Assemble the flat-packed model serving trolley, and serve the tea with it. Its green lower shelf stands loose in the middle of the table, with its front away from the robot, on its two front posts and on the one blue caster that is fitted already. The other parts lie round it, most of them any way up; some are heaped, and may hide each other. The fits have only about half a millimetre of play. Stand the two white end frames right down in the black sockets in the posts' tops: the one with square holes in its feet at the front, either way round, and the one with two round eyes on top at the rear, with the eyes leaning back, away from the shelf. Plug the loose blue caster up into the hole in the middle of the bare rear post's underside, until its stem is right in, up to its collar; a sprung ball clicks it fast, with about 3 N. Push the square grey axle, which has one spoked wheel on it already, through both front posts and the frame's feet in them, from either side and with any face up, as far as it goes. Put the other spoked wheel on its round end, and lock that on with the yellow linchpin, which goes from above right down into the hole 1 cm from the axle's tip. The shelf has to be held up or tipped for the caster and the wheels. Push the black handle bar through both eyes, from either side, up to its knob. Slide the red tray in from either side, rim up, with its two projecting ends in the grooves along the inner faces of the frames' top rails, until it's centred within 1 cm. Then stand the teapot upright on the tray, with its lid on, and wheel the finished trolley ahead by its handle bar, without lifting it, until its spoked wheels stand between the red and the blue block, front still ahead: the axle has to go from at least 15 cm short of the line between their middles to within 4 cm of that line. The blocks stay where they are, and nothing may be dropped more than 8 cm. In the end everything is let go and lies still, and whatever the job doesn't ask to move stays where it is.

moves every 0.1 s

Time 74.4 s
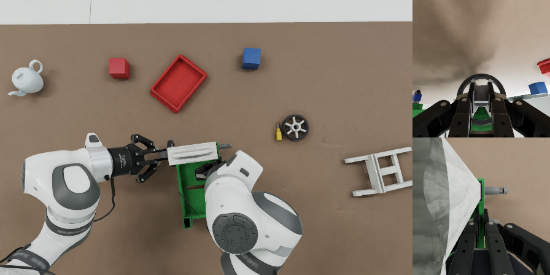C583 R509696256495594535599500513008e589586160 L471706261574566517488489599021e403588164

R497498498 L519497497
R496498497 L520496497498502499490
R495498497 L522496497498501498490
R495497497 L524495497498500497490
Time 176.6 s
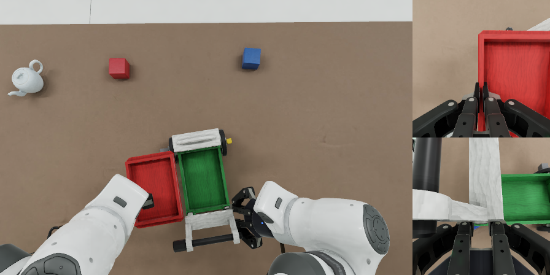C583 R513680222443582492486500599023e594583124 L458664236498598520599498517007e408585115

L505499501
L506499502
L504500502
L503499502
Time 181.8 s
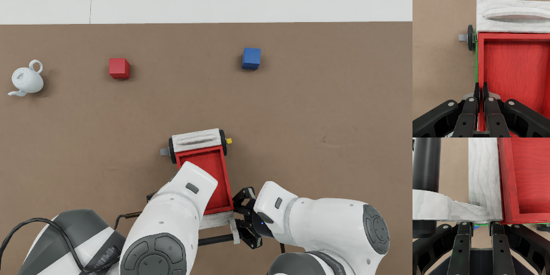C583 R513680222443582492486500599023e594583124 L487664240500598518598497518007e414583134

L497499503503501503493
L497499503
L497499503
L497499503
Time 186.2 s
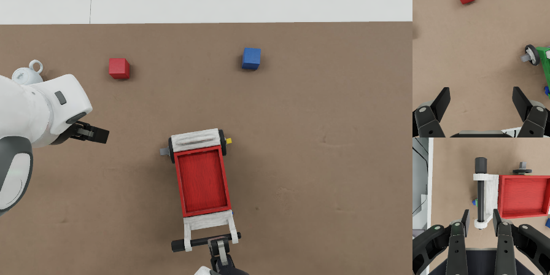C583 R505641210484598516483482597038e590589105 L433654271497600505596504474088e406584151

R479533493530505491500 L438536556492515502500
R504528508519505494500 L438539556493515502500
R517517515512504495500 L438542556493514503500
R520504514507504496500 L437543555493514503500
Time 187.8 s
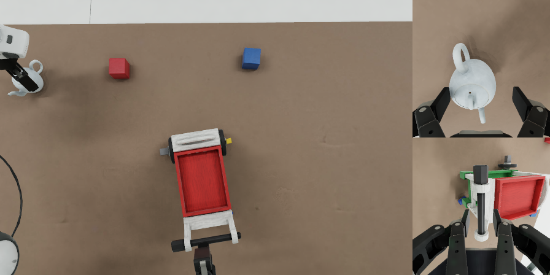C583 R500649208494591542486458589038e585598092 L367703316488598484570496429088e388630208

R498501500 L493499509502501503500
R498501499 L493499507502501503500
R498501499 L494502506
R498501499 L496504505
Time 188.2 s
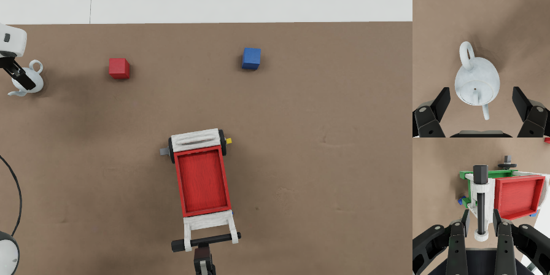C583 R500649209494591542486458589038e585598092 L366702316487598485570498428088e388630208

R498501499 L498504504
R498501499 L499505504
R498501499 L499504504
R498501499 L499503503
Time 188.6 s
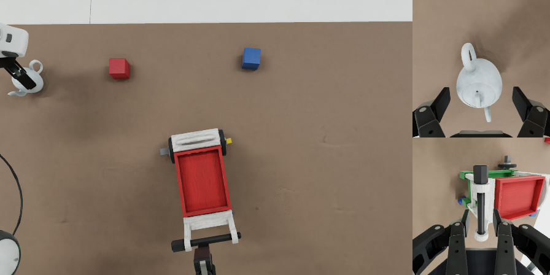C583 R500649209494591542485458589038e585598092 L365703317486598485569499428088e388630208

R498501499 L499501502
R498501499
R498500499
R498500499
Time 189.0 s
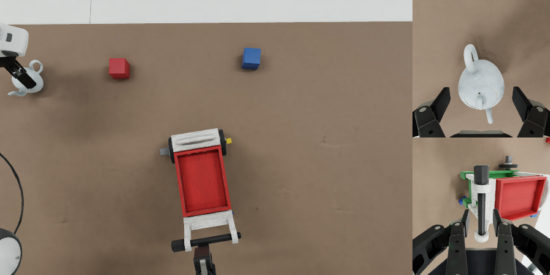C583 R500649209494591541485459590038e585598093 L365703318486598486569500428088e388631208

R498499499
R498498499
R499498500
R499498500
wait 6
R499509505 L499509497
R497518509500502500500 L498518495
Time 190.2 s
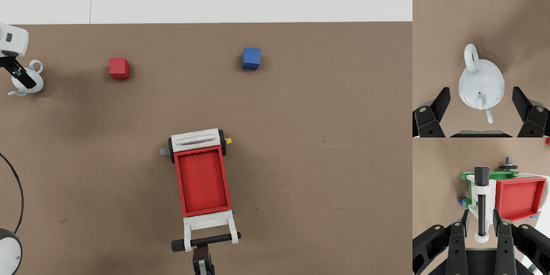C583 R500649208493591540485459590038e585597093 L365703318485598486569500428088e388631208

R497524512 L497525494
R497529515 L497528494
R499526515 L497523494
R500522513502502500500 L498517495
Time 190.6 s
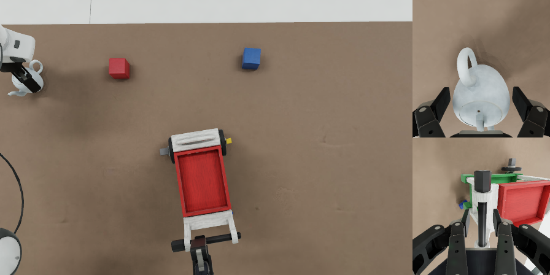C583 R498654210493592539484460590038e584596096 L364710317485598485569499427088e388631208

R501514509502502500500 L498509496
R502509506503503500500 L499503497
R502506505503503500500 L499501497
R502506505503503500500 L500500497
R502506505503503500500 L500500497
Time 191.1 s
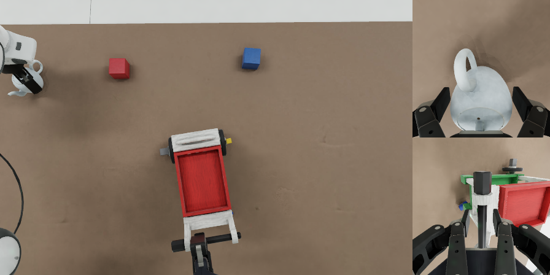C583 R498657211493592538485461591038e584595097 L364712317485598485568499427088e387631208

R502506505503502500500 L500500497
R503505505503502499462 L500500496500499499460
R504503504502502499462 L501498496500499499460
R504501503502501499463 L502497497500499499460
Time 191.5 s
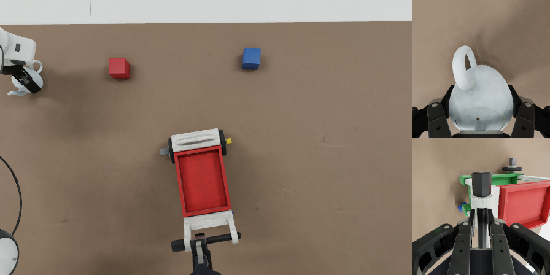C583 R498658212493592540486460590017e583595097 L363713316485598485569499427073e387631208

R503498502502501499479 L503498498500499499460
R503498500502500499486 L503498500500499499460
R503498500502500499486 L502498501500500499460
R503498500501500499486 L501498501
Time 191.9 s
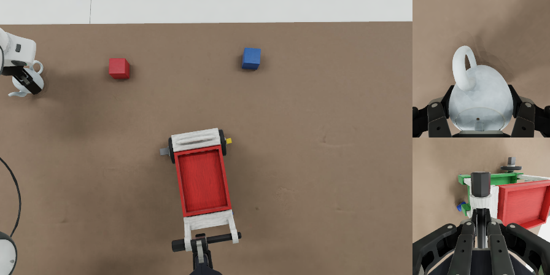C583 R498658213493591540486459590014e583596097 L364713316486598485569499428073e387630207

R502498500 L500498501
R502498500 L500498501
R502498500 L500498501
R502498500
R501499500 L500490501
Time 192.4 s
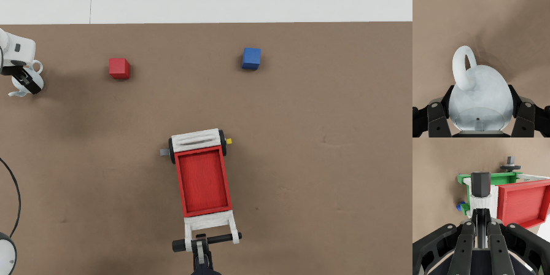C583 R498658213494591541486459590014e583596096 L364713316486598485569499428073e387630207

L500482501
L500482501
L501480500
L501482500
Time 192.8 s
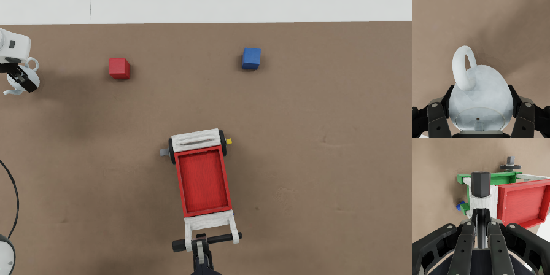C583 R498658213494591541486459590014e583596096 L363707316485598485570500428073e387628207

L502484500
L502486501
L502488501
L502490501
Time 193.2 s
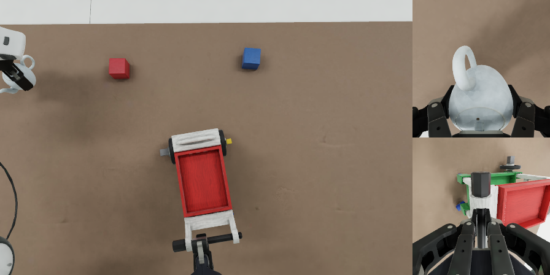C583 R498658213494591541486459590014e583596096 L363703316485598485570500429073e387628206

L502491501
L502490501
L502492501
L503494501
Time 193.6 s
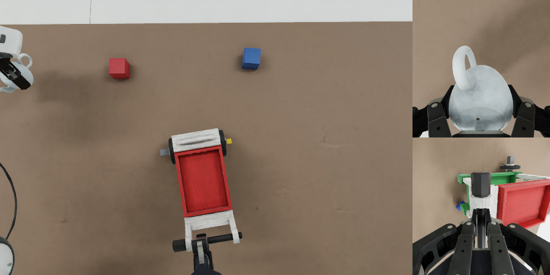C583 R498658213494591541486459590014e583596096 L363700316485598485570500429073e387628206

L503497501
L503499501
L503499501
L503499501
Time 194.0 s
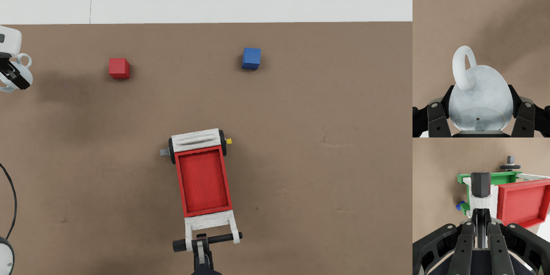C583 R499658213494591541486459590014e583596096 L363700316485598485570500429073e387628206

L503500502
L503501502
L501502503
L499503503
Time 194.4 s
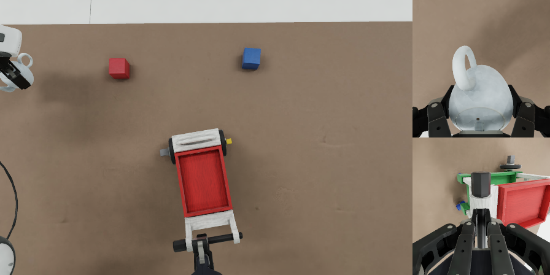C583 R499658213494591541486459590014e583596096 L364699315486598485569499428073e388628207

L498503502
L498503502
L499502501
hold
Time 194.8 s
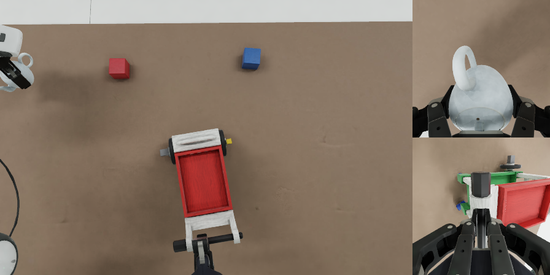C583 R499658213494591541486459590014e583596096 L364700316486598485569499428073e388629207

hold
hold
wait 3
L514486491500497500490
L528472483500494500490
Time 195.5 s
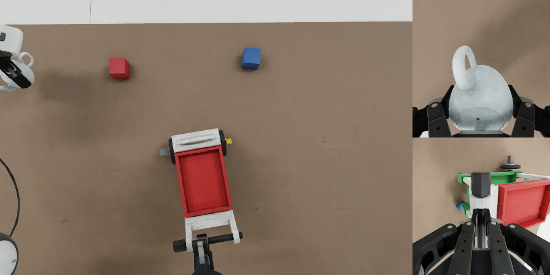C583 R499658213494591541486459590014e583596096 L364700316486598485569499428073e388629207

L542460474500492501490
L550453466499491502490
L554453459499492502490
L554457455498493502490
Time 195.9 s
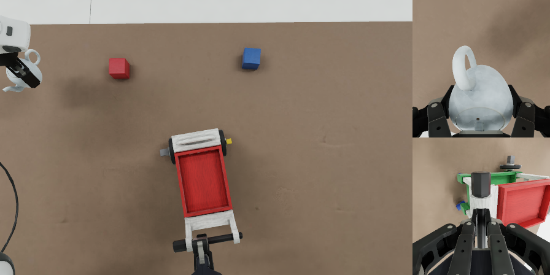C583 R499658213494591541486459590014e583596096 L379686312488598485574499433073e393619202

L548467456498494501490
L543475458499495501490
L537481463499495501490
L536483464499495501490
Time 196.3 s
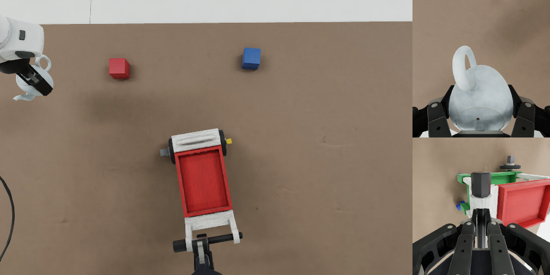C583 R499658213494591541486459590014e583596096 L392678304488598484576499435073e397609195

L537483466499496501490
L536482467499496501490
L537481466500496501490
L538480466500496502490
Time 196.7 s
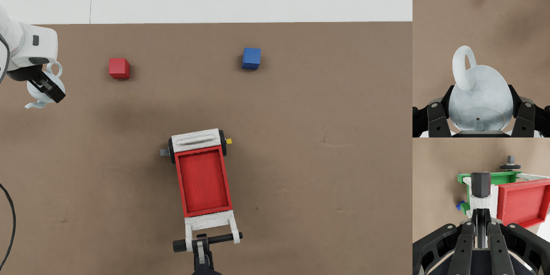C583 R499658213494591541486459590014e583596096 L404671297489598483577498437073e400603189

L537481466500496502490
L537481466500496502490
L538481466500496502490
L536482467500496502490
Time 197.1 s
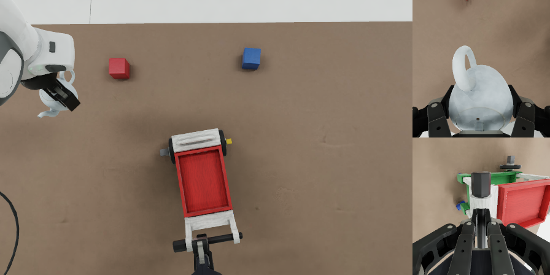C583 R499658213494591541486459590014e583596096 L415665291489598483579498438073e404599184

L536482466500496502490
L537483466500496502490
L536483467500496502490
L536484467500496502490
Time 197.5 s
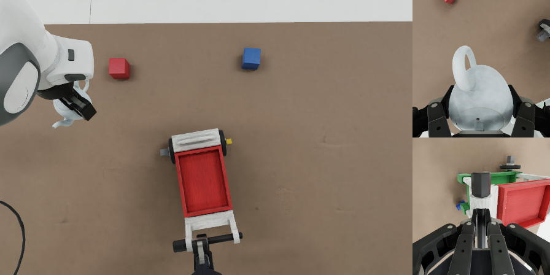C583 R499658213494591541486459590014e583596096 L427659284489598483580498440073e406596180

L537484468500496502490
L535485468500496502490
L536485468500496502490
L536484468500496502490
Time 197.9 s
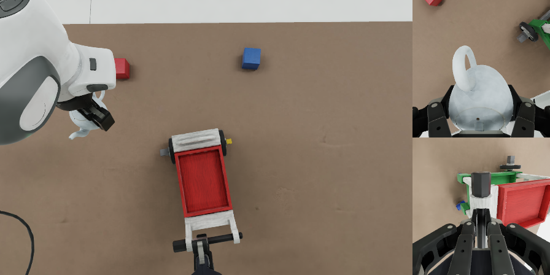C583 R499658213494591541486459590014e583596096 L439653277490598482581498441073e409594177

L535485469500496502490
L536485469501496502490
L537484470501496502490
L536484471501496502490
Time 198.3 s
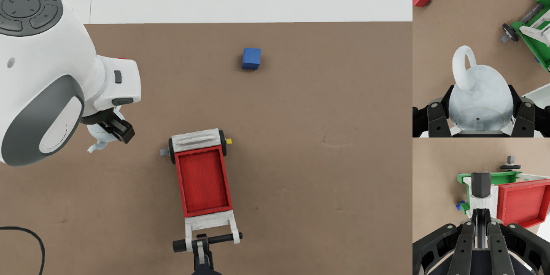C583 R499658213494591541486459590014e583596096 L450649270490598482582498442073e411593174

L536484471500496502490
L537484472500496502490
L537484474501496502490
L538484474501495502490
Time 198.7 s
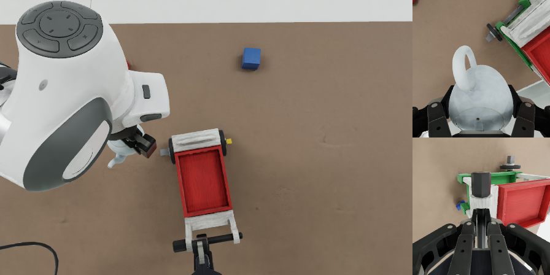C583 R499658213494591541486459590014e583596096 L461644263489598482582498443073e414592172

L539483474501495501490
L538484475501495501490
L538484476501496501490
L539484476500496501490
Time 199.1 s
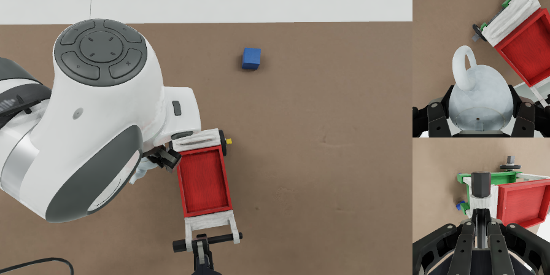C583 R499658213494591541486459590014e583596096 L473639256490598482584499445073e417592171

L539485477500496501490
L542493478500494501490
L544501479500493501490
L542507480500493501490
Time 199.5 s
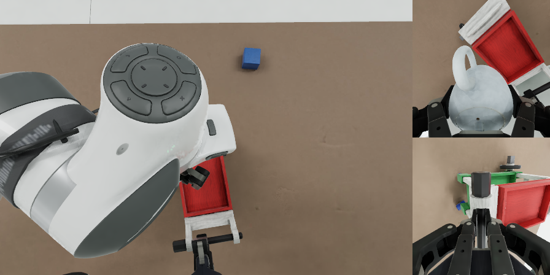C583 R499658213494591541486459590014e583596096 L484636249490598482585499448073e420593171

L539519481499492501490
L536528483500492501490
L531532487500492501490
L524538489501493501490
